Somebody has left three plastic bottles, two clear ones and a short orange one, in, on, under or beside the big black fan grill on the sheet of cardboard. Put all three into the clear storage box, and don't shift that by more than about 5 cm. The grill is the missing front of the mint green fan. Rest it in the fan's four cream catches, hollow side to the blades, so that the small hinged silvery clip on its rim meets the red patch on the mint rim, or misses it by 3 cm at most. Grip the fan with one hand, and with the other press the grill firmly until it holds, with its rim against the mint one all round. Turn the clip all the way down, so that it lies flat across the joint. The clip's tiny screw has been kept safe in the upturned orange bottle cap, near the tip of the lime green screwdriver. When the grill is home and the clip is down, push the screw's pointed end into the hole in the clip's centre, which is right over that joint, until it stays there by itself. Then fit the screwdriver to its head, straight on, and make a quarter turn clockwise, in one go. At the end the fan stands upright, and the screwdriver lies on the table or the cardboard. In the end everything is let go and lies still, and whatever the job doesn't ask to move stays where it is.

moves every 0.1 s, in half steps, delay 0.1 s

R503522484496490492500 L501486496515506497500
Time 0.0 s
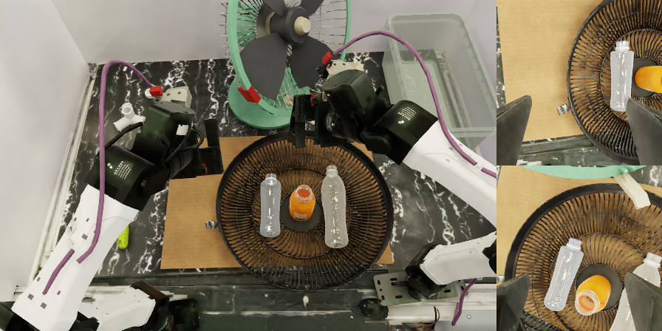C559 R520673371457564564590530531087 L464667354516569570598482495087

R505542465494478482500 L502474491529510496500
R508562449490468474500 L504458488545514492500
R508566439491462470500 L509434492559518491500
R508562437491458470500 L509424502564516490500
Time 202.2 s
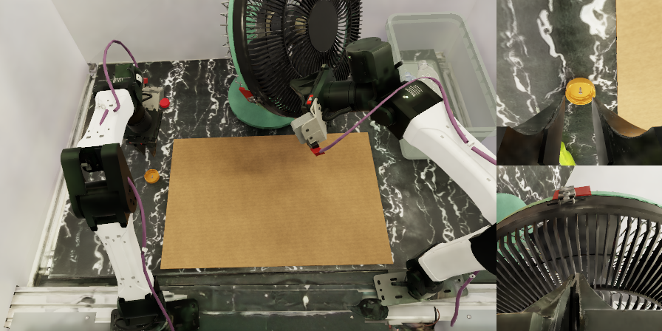C559 R510656388417545532459411520000 L421719392502598522599502485024

R474538494493488499500 L489560434467500506500
R475534493494488501500 L489556434467500506500
R479532494494490501500 L490550433467500506500
R481530495494490501500 L490546433467500506500
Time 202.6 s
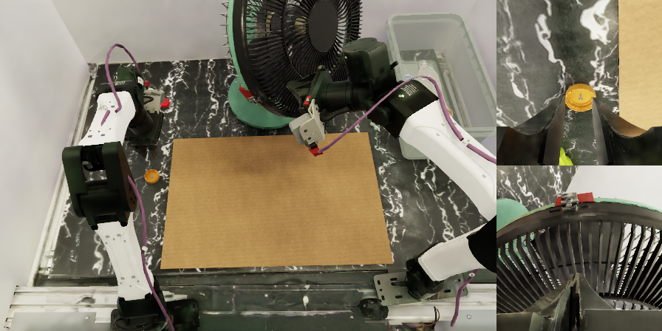C559 R508657388416545530459411520000 L421722393502598522599502485024

R484532495494492498500 L490542430467500506500
R484534495494492498500 L490542430467500506500
R485532496494494498500 L490542430467500506500
R487530494494494498500 L489538434469500506500
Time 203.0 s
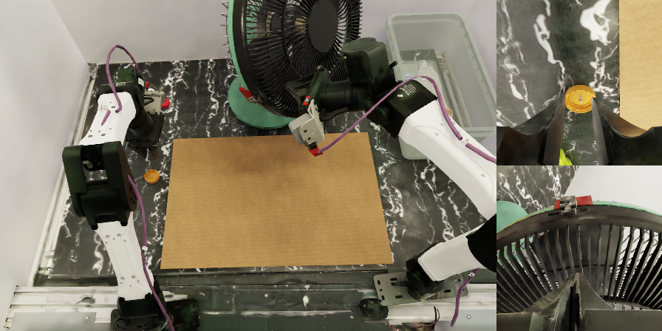C559 R507658388416545528459411519000 L421724391502598519599501485024

R491522495496496499500 L490524446474500507500
R497510497 L492508460482500506500
R498500499 L493496474489500504500
L496494486493500502500
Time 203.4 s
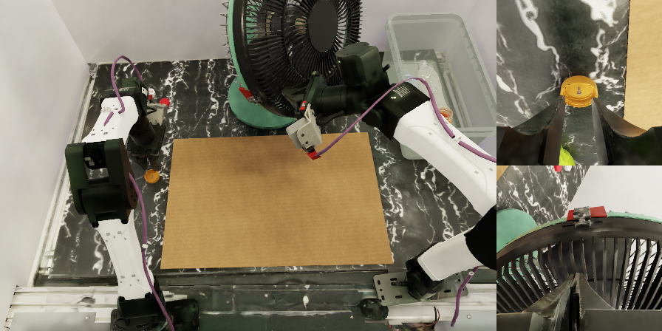C559 R506662387415547526458412521000 L420728385500600509599502484024

R500496500 L498494493
L498494499
L499496504
L501496508
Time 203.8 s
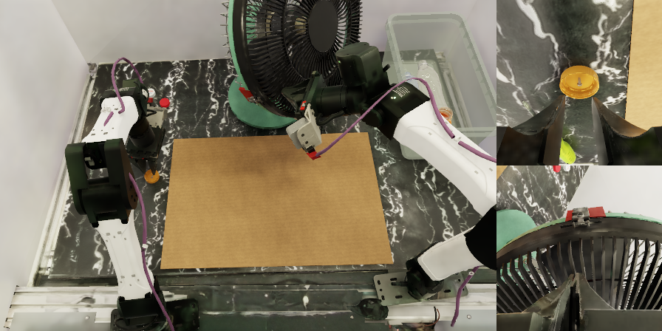C559 R506662387415546526458412520000 L420728383499600506599502484024

L501496508
L501496508
L501496508
L501496508
L501496508
L501496508
L499496507
L499498504
hold
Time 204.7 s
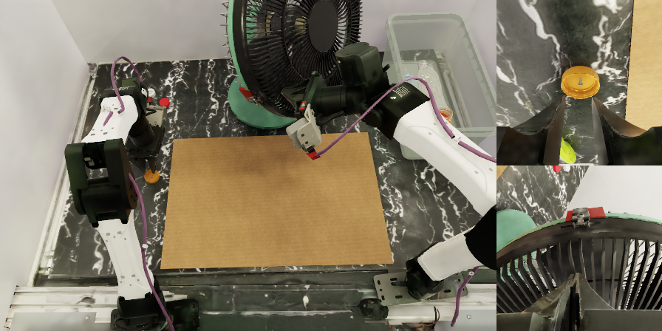C559 R506662387415546526458412520000 L420727384499600507599502484024

hold
hold
L500508500500496500486
L498514499498492499486
L498520496496490499489
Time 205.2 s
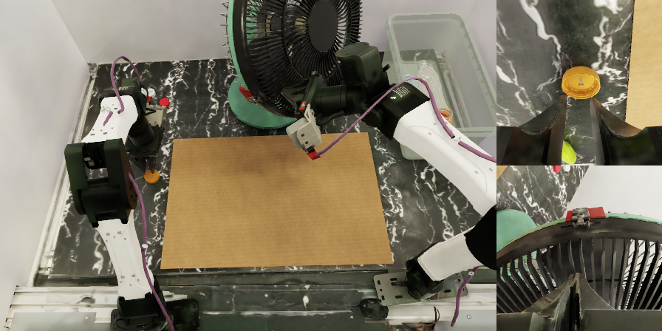C559 R506662387415546526458412520000 L420727384499600507599502484010

L499522494494488498500
L502526491491490498500
L503528490491492498500
L503522493493494499500
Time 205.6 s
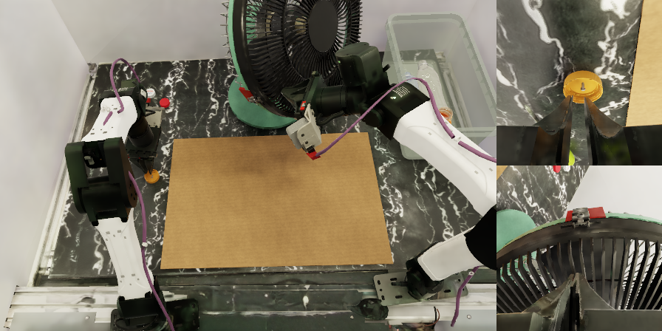C559 R506662387415546526458412520000 L419729384499600505599501487009

L503516493496494499500
L502512494496496499500
L502510494
L502510494
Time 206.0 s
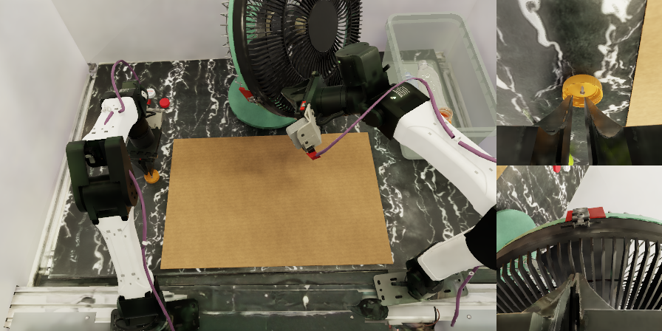C559 R506662387415546526458412520000 L419730384499600504599501488009

L502510494
L502510494
L502506494
L501502496
L501500496
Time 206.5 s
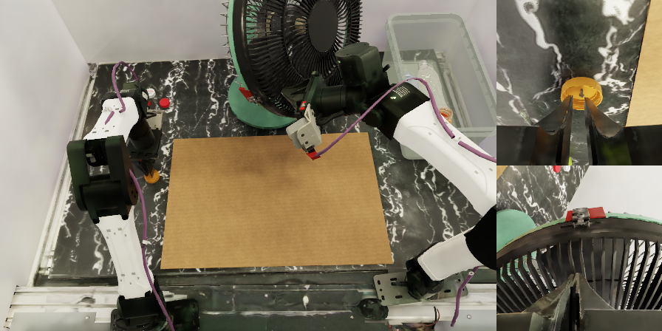C559 R506662387415546526458412520000 L419731383499600503599501489009

L501500496
L501502496
L501500496
L501502496
L501500496
L501500496
L501500496
L501500496
L501502496
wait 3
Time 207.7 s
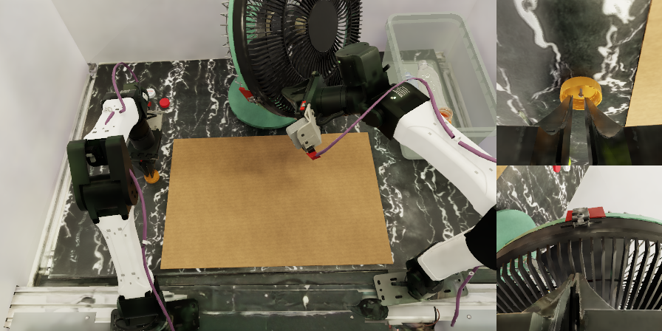C559 R506661387415546526458412520000 L419732383500600503599501489009

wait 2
L501500498
L503502497
L503504497
L502504501500500500500
L502504504
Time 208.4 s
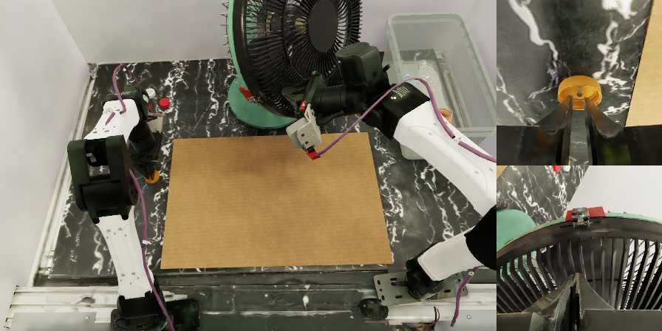C559 R506661387415546526458412520000 L420733381500600501599500489009

L501508506500500500500
L502512504498500499500
L502518504496500499500
L502520501
L500520503
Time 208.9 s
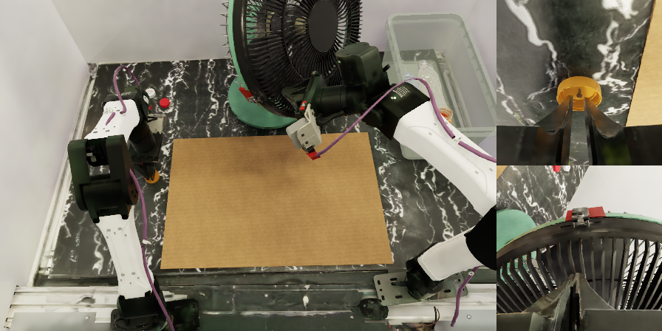C559 R506661387415546526458412520000 L420734381500600499599500489009

L502510504
L501506506
L501506506500500500491
L501506506500500500491
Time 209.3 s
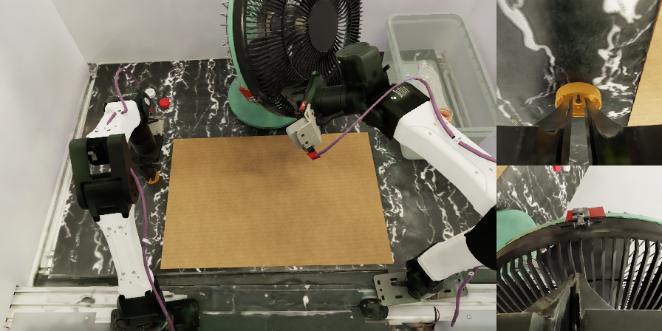C559 R506661387415546526458412520000 L420735381500600498599500489005

L501506506
L501506506
L501506506
L501506506
L501496508503500500497
L500488510506500499497
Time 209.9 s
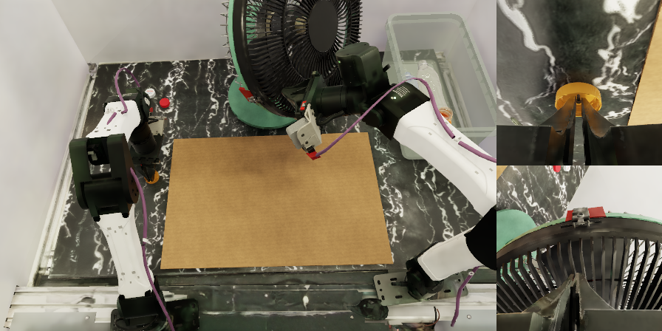C559 R506661387415546526458412520000 L420735381500600498599500489003

L500476513510500500497
L500462516514500501497
L499442520522500502497
L500422526527500501497
L498424524526500503497
L499430520523500503497
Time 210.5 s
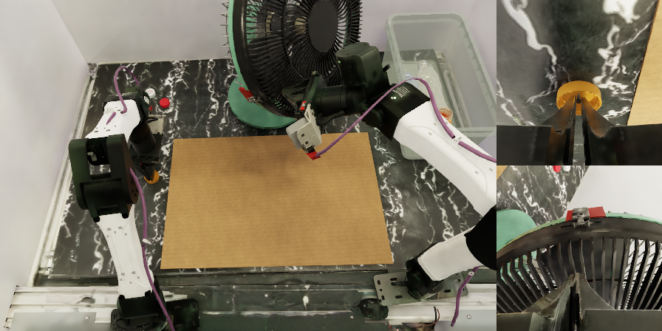C559 R506661387415546526458412520000 L420732382500600502599501489004

L500446516519500502497
L500458513514500501497
L501460511514500501497
L501460511513500500497
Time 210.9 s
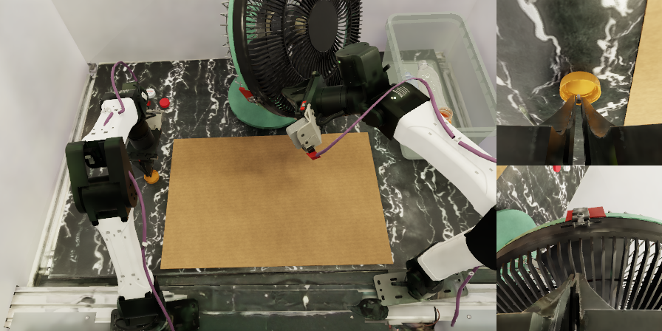C559 R506661387415546526458412520000 L419730382499600504599501489004

L501462511513500500497
L501472508510500500497
L501488506
hold
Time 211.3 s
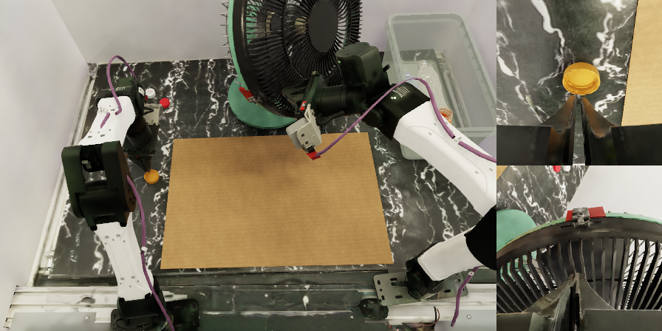C559 R506661387415546526458412520000 L419724384499599510599502490004

L502506501
L503506500
L503506500
L501506498
L502506501
L501506498
L501506498
L500506500
L501506498
L501506498
L501506498
L501506498
L498506499
L498506499
L500504497
hold
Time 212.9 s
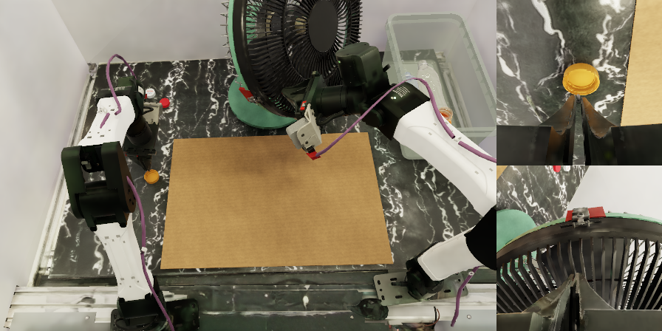C559 R506661387415546526458412520000 L419725384499599510599502490004

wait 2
L529502508497502500497
L557506515494506501497
L575506522493508499497
L589506523492510501497
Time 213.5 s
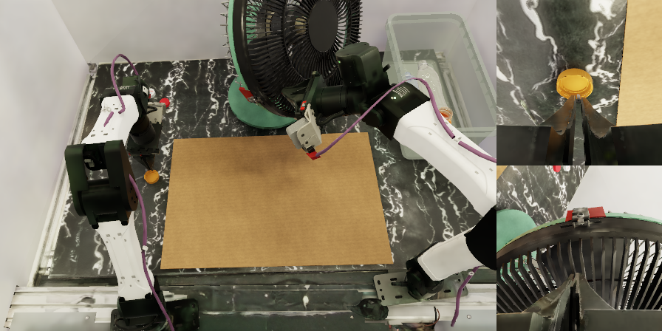C559 R506661387415546526458412520000 L425727387500600509599502487004

L586502518492506501497
L580500516492504501497
L578500515489504501497
L580500513489504501497
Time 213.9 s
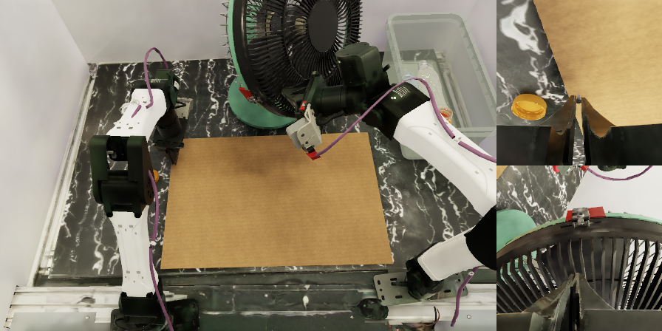C559 R506661387415546526458412520000 L440728391501600507598501481004

L579500510487504503497
L580500506487504503497
L574498504487504503497
L563498502487502503497
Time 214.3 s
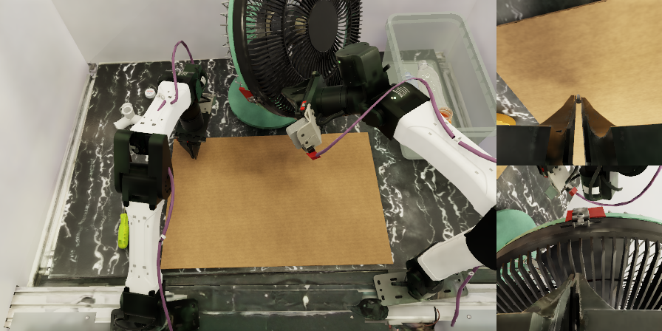C559 R506661387415546526458412520000 L454729396501600505597500476004

L547498497487502503497
L532504492487500503497
L522510489490500502497
L514512489493498502497
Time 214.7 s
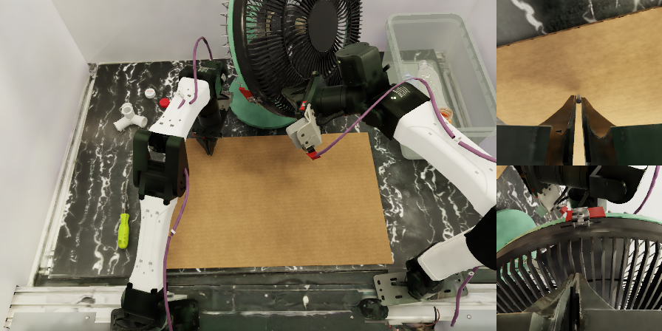C559 R506661387415546526458412520000 L462731398501600502596500473004

L509510489493500502497
L505510491
L503514493
L501514493
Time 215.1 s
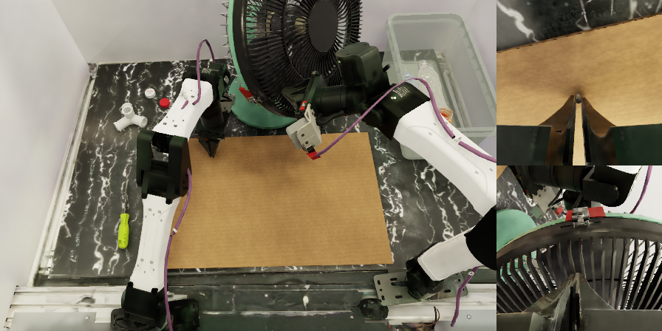C559 R506661387415546526458412520000 L462733397500600501596500474004

L501514493
L501518493
L500516490
L500512490
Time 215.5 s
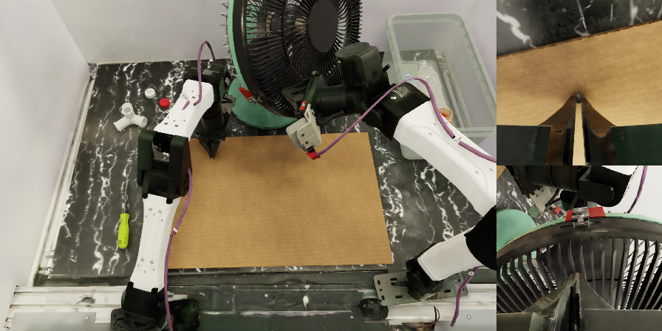C559 R506661387415546526458412520000 L462734397500600500596500474004

L499508492
L499508492
L499508492
L499508492
L499508492
L499508492
L499508492
L499508492
L499508492496498502514
L499508492496498502512
L499508492496498502511
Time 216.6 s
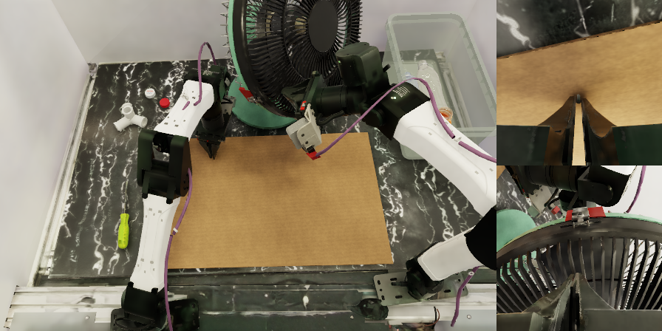C559 R506661387415546526458412520000 L462734397500600501597500474015

L499508492
L502508491
L502508491
L501494493
L499480492
L500470490503500500500
L501462493510500498500
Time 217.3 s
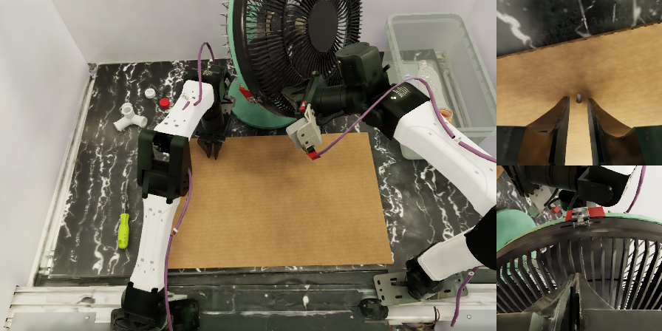C559 R506661387415546526458412520000 L462734397500600499597500475015

L501456496526502493500
L500450497539502490500
L502446507553502486500
L507442526565502483500
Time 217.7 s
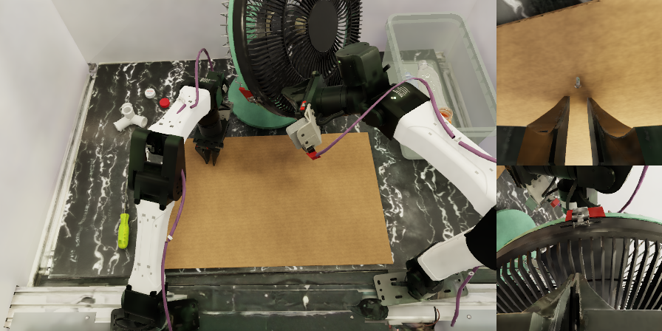C559 R506661387415546526458412520000 L460734390501600505597500475015

L512436548575502481500
L513432557579502479500
L515430561582502479500
L513432560580502477500
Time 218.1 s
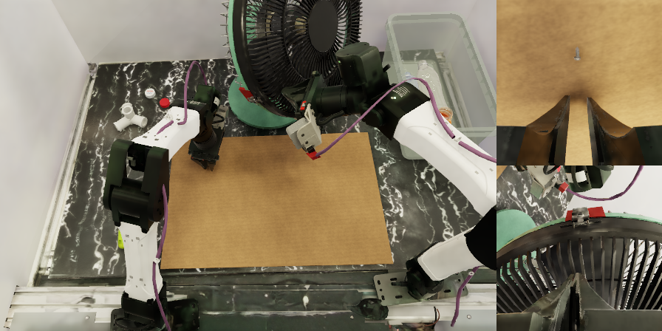C559 R506661387415546526458412520000 L460732388508595529597500475015

L513434560579500479500
L515432561579500479500
L513430560580500480500
L512428558580500480500
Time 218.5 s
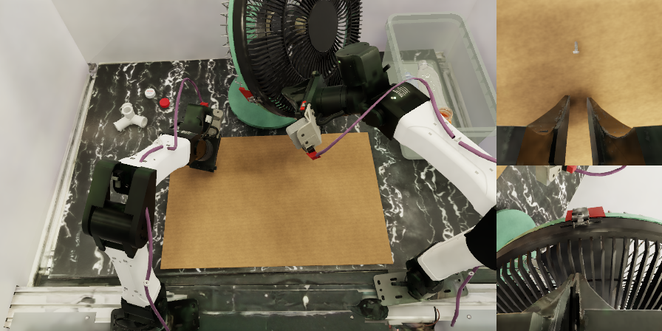C559 R506661387415546526458412520000 L460732387515584552597499474015

L512426558582500479500
L512426558582500479500
L510428554580500480500
L509432549580500480500
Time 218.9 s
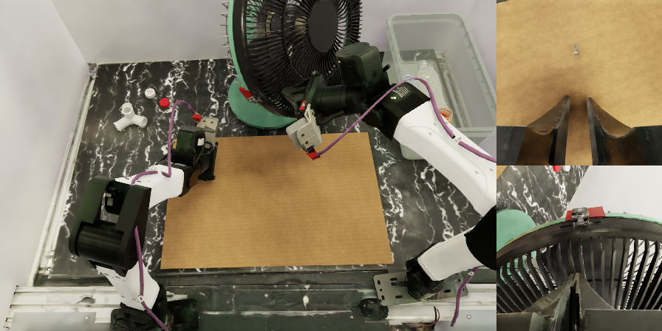C559 R506661387415546526458412520000 L460731387520566572596499474015

L509434543578500480500
L507438539575500481500
L507444539568500483500
L505450538561500485500
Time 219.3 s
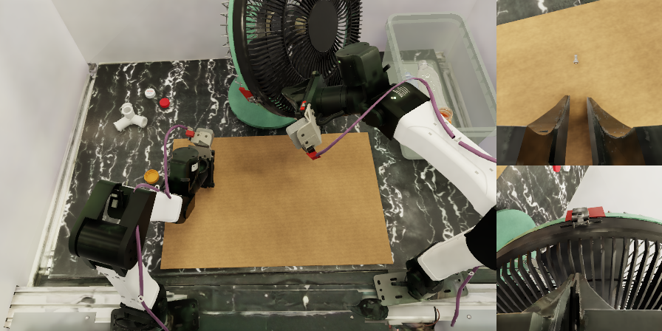C559 R506661387415546526458412520000 L460731388525543587596499473015

L506454533548500488500
L504460527539500490500
L504466524532500492500
L504474521529500493500
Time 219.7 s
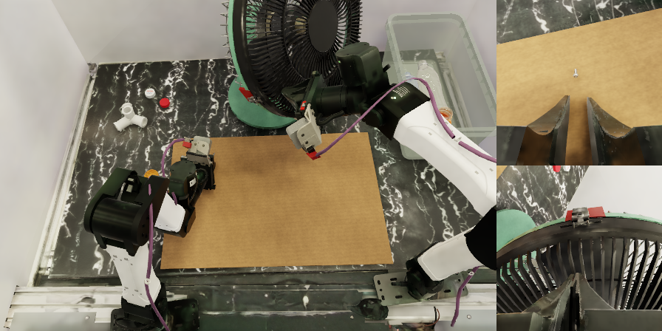C559 R506661387415546526458412520000 L461730390526528592596499473015

L503476518525500495500
L503476515521500496500
L500476513515498497500
L500478513511498499500
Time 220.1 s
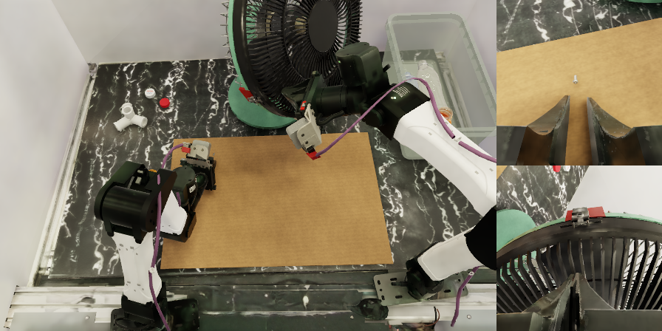C559 R506661387415546526458412520000 L461730390527521594596499473015

L499478514510498498500
L497478513508498499500
L497478513508498499500
L500478513508498499500
L501478511508500499500
L501480511508500499500
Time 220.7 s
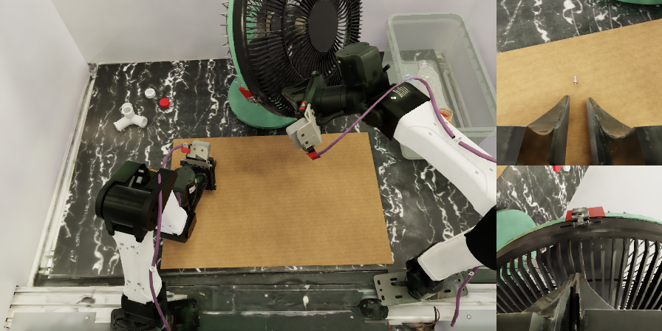C559 R506661387415546526458412520000 L461730391527520594596499473015

L501484511508500499500
L501486508
L499492507
hold
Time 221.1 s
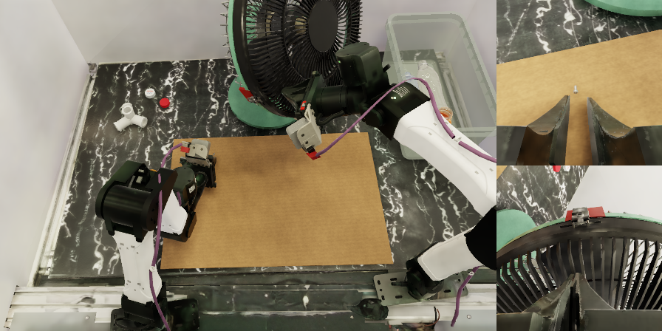C559 R506661387415546526458412520000 L461727392527516595596499473015

L500504500
L498506499
L498504499
L498504499
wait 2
L499504507
L501506514
L502508520
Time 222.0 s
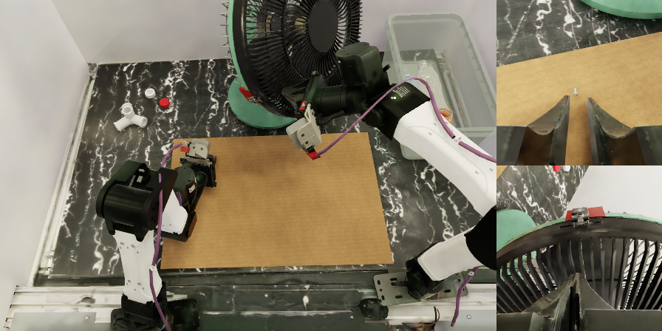C559 R506661387415546526458412520000 L462727393527516595596499473015

L502510523500498500500
L501512521
L501512521
L500506516
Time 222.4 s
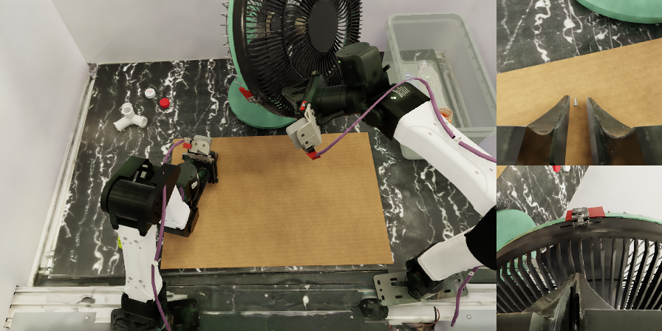C559 R506661387415546526458412520000 L463729396527516595596499473015

L500502510
L497504503
L496508499
L496512499
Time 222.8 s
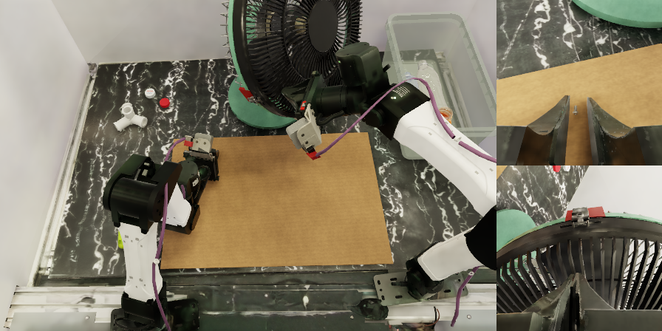C559 R506661387415546526458412520000 L463729397527515595596499473015

L496514499
L496514499497500500500
L496510499
L496514499496500502500
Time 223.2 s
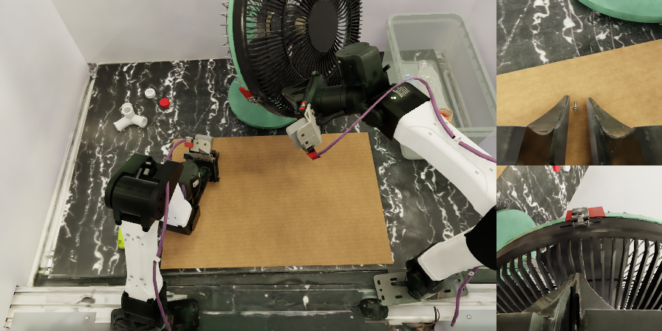C559 R506661387415546526458412520000 L463730397527515595596499473015

L494512498
L494512498
L494512498
L494514498
L494514498
L495512496
L495512496
L497512497
L497512497
L498512496
L498512496
